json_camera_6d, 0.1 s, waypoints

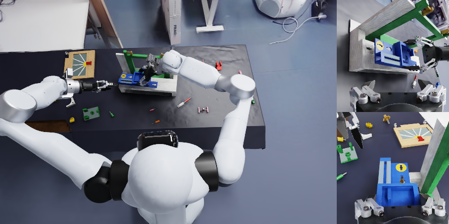R -185 -197 1175, -69 16 71, 12 -94 33, 80. L -300 -139 1099, 77 -8 63, 61 -15 -78, 90. Camera 1167, -1 -34 -94
{"right": {"position": [-0.185, -0.197, 1.175], "rotation": [-0.712, -0.314, -0.627, 0.122, -0.936, 0.330], "gripper": 0.080}, "left": {"position": [-0.300, -0.139, 1.099], "rotation": [-0.155, -0.986, 0.064, 0.614, -0.147, -0.775], "gripper": 0.090}}

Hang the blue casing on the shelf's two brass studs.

{"right": {"position": [-0.198, -0.199, 1.180], "rotation": [-0.714, -0.302, -0.631, 0.107, -0.939, 0.328], "gripper": 0.039}, "left": {"position": [-0.299, -0.139, 1.099], "rotation": [-0.156, -0.985, 0.066, 0.612, -0.149, -0.777], "gripper": 0.090}}
